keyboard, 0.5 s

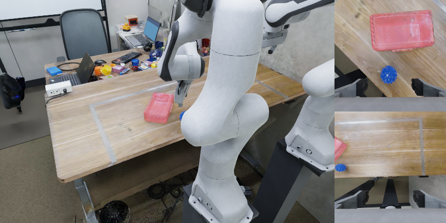R 452 413 1020, 0 100 1, 89 0 45, 78. L 76 596 907, -2 100 1, 29 0 96, 77. Camera 727, 0 59 80, 100 0 0

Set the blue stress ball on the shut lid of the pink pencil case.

L> d8 f18 s4
